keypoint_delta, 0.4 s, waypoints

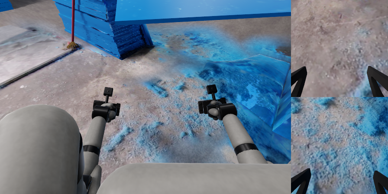R 354 618 521, 14 68 72, 98 -21 1, 89. L -213 632 517, -13 69 72, 98 20 -1, 89. Base. Camera 141, 0 73 68, 100 0 0

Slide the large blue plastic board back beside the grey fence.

R500501500500499499500499499 L500500500 B498489523
